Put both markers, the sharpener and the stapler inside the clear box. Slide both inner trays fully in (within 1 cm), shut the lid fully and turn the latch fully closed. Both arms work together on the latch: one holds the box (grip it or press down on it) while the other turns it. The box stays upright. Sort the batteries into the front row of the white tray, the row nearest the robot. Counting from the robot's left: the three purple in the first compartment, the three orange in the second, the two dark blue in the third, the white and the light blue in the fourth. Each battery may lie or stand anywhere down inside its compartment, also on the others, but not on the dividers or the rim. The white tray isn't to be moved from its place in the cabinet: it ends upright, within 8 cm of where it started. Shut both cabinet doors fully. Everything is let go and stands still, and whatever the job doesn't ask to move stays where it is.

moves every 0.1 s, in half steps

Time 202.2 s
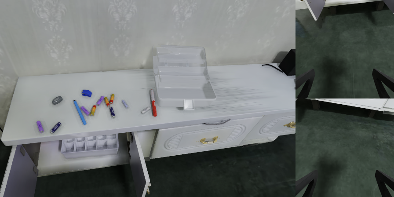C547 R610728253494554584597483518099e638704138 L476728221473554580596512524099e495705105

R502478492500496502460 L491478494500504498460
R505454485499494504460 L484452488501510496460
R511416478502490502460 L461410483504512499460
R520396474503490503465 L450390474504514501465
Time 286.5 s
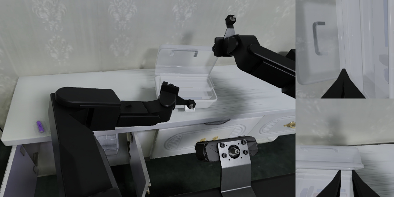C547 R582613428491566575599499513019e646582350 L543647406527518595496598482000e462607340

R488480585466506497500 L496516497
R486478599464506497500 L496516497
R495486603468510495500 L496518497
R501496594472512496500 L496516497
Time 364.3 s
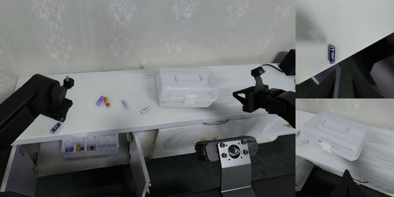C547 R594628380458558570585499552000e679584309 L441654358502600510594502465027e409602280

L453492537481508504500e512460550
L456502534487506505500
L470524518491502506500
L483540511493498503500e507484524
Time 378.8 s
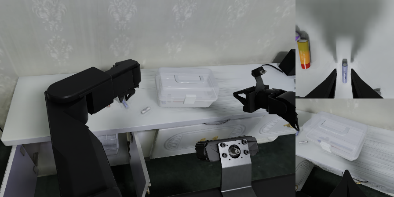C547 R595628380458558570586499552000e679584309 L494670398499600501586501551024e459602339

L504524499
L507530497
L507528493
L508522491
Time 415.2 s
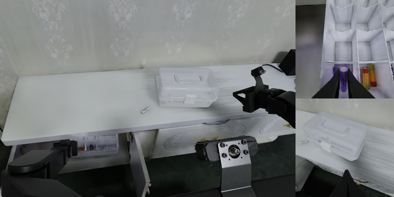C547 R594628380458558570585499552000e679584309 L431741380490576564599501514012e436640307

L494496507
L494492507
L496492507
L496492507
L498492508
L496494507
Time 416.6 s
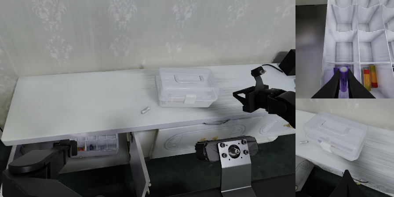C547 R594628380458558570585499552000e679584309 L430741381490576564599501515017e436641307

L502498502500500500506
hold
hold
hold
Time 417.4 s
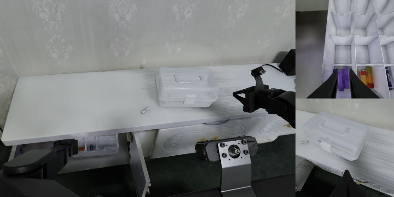C547 R594628380458558570586499552000e679584309 L430736382488573567599501516020e433638304

L504440472516500501500
L521472437511502498500
L531494417507500497500
L539516379505500497500
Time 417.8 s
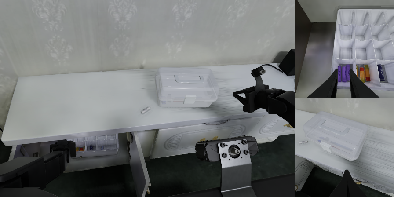C547 R594628380458558570586499552000e679584309 L431728373485564575598502518020e424634295

L541518359507500497500e465518401
L537498359505500497500e462506396
L535482366503500495500
L530438402499508496500
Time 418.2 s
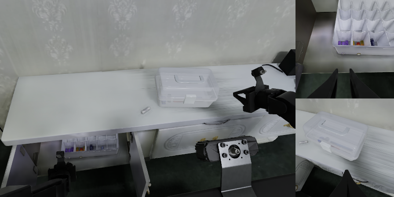C547 R594628380458558570586499552000e679584309 L436727349484561577598502518020e417633278

L525408428495512495500
L521378455491516494500
L519362479489520496500
L532344504486522497500e465394452
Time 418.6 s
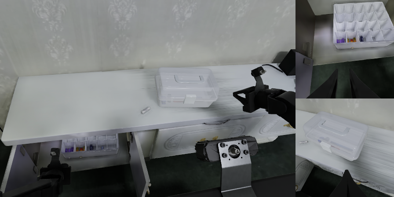C547 R594628380458558570586499552000e679584309 L438706340493569572600503508020e409617269

L542346506480524498500e475404454
L568350518475526495500
L575350534474528499500
L589360551478532499514
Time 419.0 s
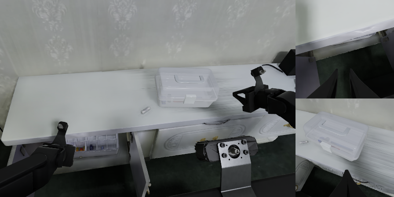C547 R594628380458558570585499552000e679584309 L448680343503585552600502491022e406603267

L601378554476534499514
L616404571484538497508
L622420582493538492500
L616450583496534491500e535530605
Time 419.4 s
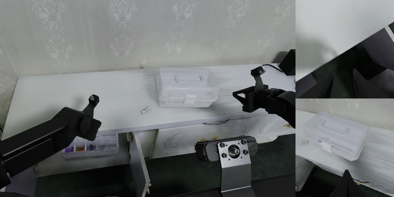C547 R594628380458558570585499552000e679584309 L472662355518591538593497464033e410603284

L605464595502532490500e544536605
L604476597502530488492
L602484591500528490492
L593476593502526490495
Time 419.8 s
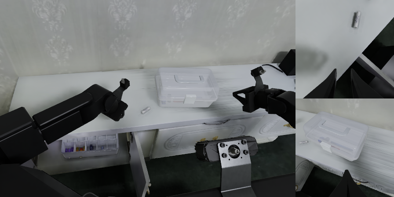C547 R594628380458558570585499552000e679584309 L495657372534588533580490441024e420608304

L584476587500524490500
L564492575500516492500e558518567
L552504566501510494500e552522554
L536526544
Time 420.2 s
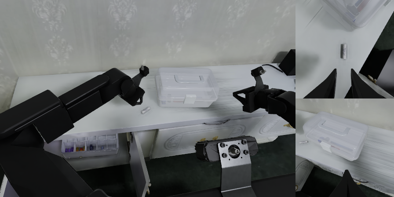C547 R594628380458558570585499552000e679584309 L510653385544585529571488430024e431610318

L521548525
L505544505494498501500
L498532498494500501500
L495516497
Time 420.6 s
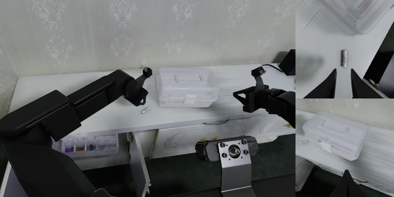C547 R594628380458558570586499552000e679584309 L513658388544585529570487430024e434612321

L495514497
L496514497
L496514497
L496512497
L499508496
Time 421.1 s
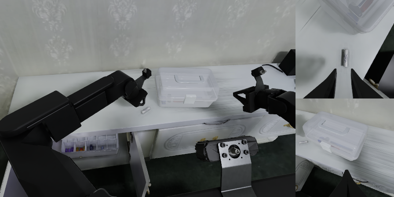C547 R594628380458558570586499552000e679584309 L512659388544586528571487431024e435613321

hold
hold
hold
L511522504
L523542509500504500500
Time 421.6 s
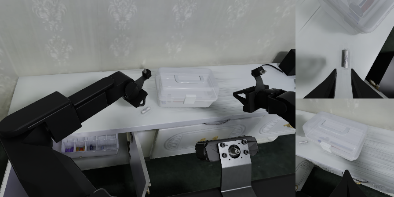C547 R594628380458558570586499552000e679584309 L513661388544585528570487430024e435613321

L529548508
L525538507498504502500
L513518509
L505510507
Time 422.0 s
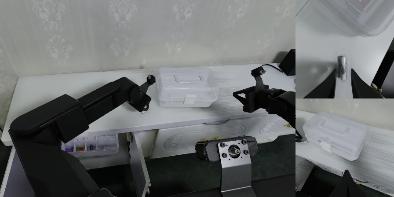C547 R594628380458558570586499552000e679584309 L517668389544586526569486429024e439617324

L507512507
L511520506
L515524507
L515524507
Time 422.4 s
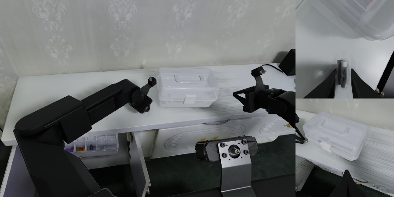C547 R594628380458558570586499552000e679584309 L519672390544586526569486429024e441618325

L507512506
L504502503
hold
hold
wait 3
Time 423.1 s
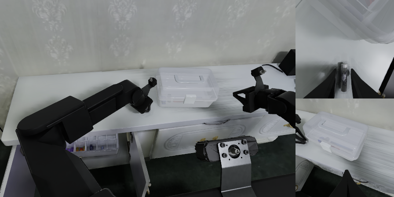C547 R594628380458558570585499552000e679584309 L520672391544586526569486429024e442619325

L502502500500500500476
L500502500500500500476
L505500497500500500489
L501500496500500500491
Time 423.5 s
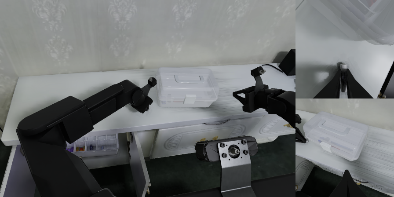C547 R594628380458558570585499552000e679584309 L520673391544586527569487429009e442619325

L501500496500500500491
L501500496500500500491
L499474496
L497450495
L485434483504494501491
L468426477510486500491
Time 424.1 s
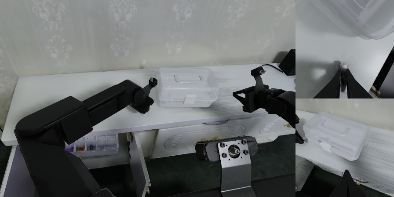C547 R594628380458558570586499552000e679584309 L518670387541587526573486433009e440618324

L447438458512482500491
L440460443512478502491
L429474418511472504491
L422488394509468504491e428520404
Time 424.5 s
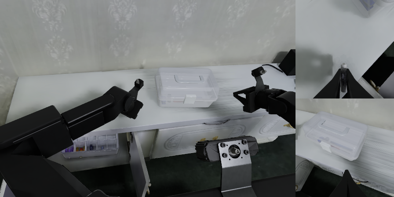C547 R595628380458558570586499552000e679584309 L503665377529587540586494450009e428617312

L419490386511468504491e432522394
L423492386512466502491
L430510402520466500491
L436532413527466499491
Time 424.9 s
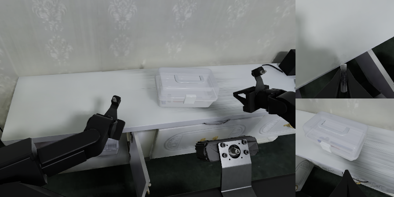C547 R595628380458558570586499552000e679584309 L486668359513581558597501477009e418623292

L454574427527470497491
L469590451534472495491
L473614472536470495491e529604418
L472630488537470497491e547616418
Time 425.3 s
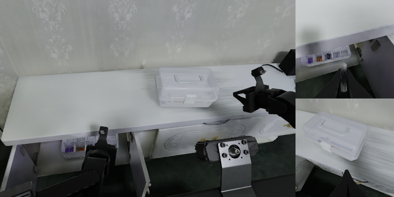C547 R594628380458558570586499552000e679584309 L480686350502560580600501496009e420640276

L472644507533468499491
L468646516530470504491
L467630542525474505491
L462624556517476506492
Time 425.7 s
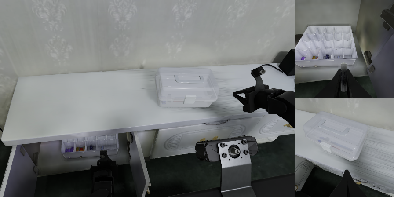C547 R594628380458558570586499552000e679584309 L480712354490540591599498512009e434660267

L451584590513482507491
L447560610505488507491e548526555
L443516629503494507492e528504573
L438490640503494505492
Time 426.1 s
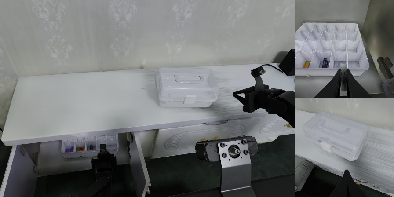C547 R594628380458558570586499552000e679584309 L475725371487539591599499515009e444666276

L449482620502498502492
L454488597497496504492
L465500560489496502492
L475504542482498498492
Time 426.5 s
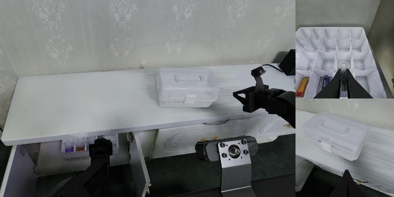C547 R594628380458558570586499552000e679584309 L470727384487547587599500515009e445663287

L485510525474498497492
L485512523468498496492
L487510526468498496492
L486506530470498496492
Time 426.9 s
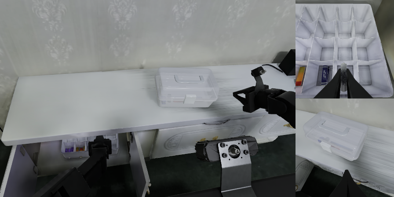C547 R594628380458558570586499552000e679584309 L469734384489569572599500515009e445660293

L490510527478498498492
L491514525486498499492e518494530
L493518515490498500492
L490512516
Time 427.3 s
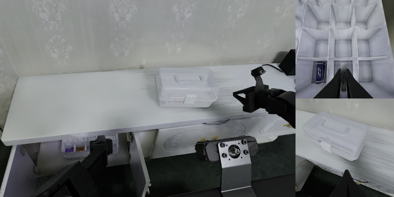C547 R594628380458558570586499552000e679584309 L470740384491577563599500514009e448660297

L489506516
L491502514
L489500512
L487494512
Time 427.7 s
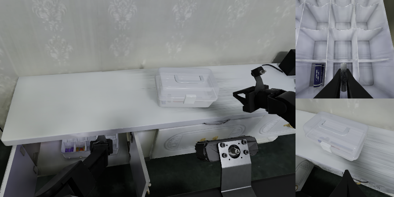C547 R594628380458558570586499552000e679584309 L470741386490576564599500515009e450660298

L488494510
L488494510
L488494510
L488494510
L490492508
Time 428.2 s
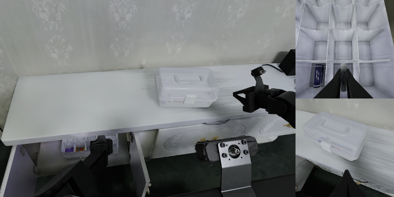C547 R594628380458558570586499552000e679584309 L470741386490576564599500515009e450660299

L491496504
L493496503
L493496503
L495496503
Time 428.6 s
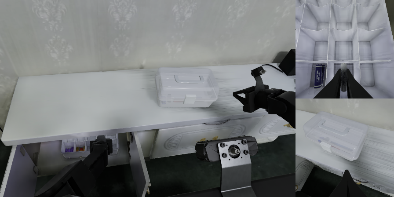C547 R594628380458558570586499552000e679584309 L470742386490576564599500515009e450660299

L495496503
L495496503
L500496502
L502496502
L502496502
L502496502
L502496502
L502496502
L502496502
L502496502500500498514
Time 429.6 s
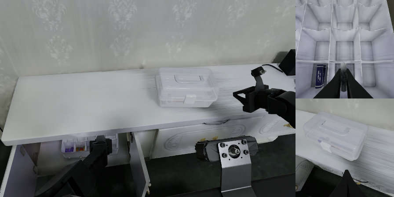C547 R594628380458558570586499552000e679584309 L469742386489577564599501515010e450660299

L504496503500500498507
L504496503500500500505
L502496502
L502496502
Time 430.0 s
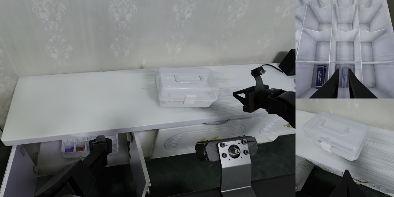C547 R594628380458558570586499552000e679584309 L469741386489577563599501516016e450660299

hold
hold
L502474502506502499500
L501450504512502500500
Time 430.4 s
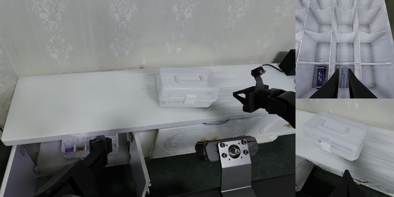C547 R594628380458558570586499552000e679584309 L469739387489575565599501516016e449660298

L506442489514502501500
L510448471514500501500
L523478439513500498500
L532502415509502498500
